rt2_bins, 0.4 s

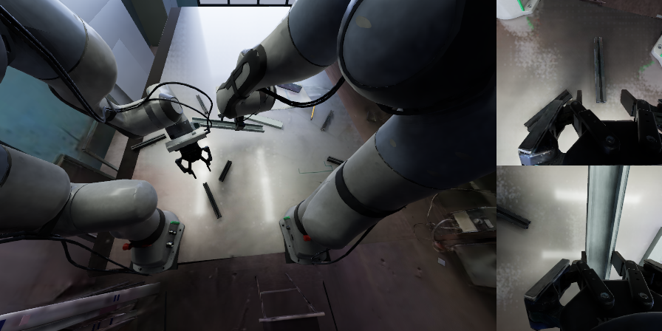R 439 -27 126, 13 17 -98, 98 10 15, 45. L 200 122 93, -57 -32 -76, -45 89 -3, 61. Camera -108 -42 704, 49 -5 -87, -4 -100 3

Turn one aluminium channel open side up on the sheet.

0 134 133 85 113 142 112 243 128 128 128 129 128 128 79
